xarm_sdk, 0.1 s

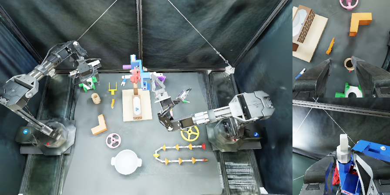R 156 -53 386, 87 31 37, 38 3 -92, 24. L 221 241 202, -52 -29 -80, -45 89 -4, 34. Camera -251 -6 1043, 43 -2 -90, -2 -100 2
right.set_servo_cartesian([155.5, -52.7, 385.6, -68.1, -5.4, -72.4])
right.set_gripper_position(332)
left.set_servo_cartesian([220.5, 241.1, 202.1, -177.2, -36.4, -155.2])
left.set_gripper_position(471)

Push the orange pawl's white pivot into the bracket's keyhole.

right.set_servo_cartesian([155.6, -52.8, 385.6, -68.1, -5.4, -72.5])
right.set_gripper_position(252)
left.set_servo_cartesian([237.6, 223.2, 171.2, -178.7, -33.9, -163.7])
left.set_gripper_position(473)
